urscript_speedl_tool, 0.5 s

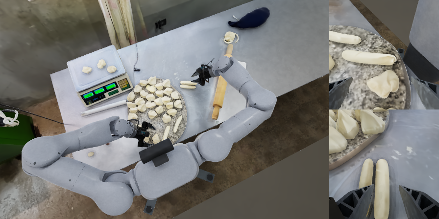R 180 983 494, -65 76 8, 10 -1 99, 34. L -74 962 104, 66 75 -10, -16 1 -99, 81. Camera 1044, -1 96 27, 100 1 0

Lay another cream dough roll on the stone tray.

speedl(in_tool([-0.038, -0.001, 0.067, 0.00, 0.00, 0.00]), a=5) # right
rq_move(147) # right
speedl(in_tool([-0.043, -0.004, 0.077, 0.00, 0.00, 0.00]), a=5) # left
rq_move(0) # left
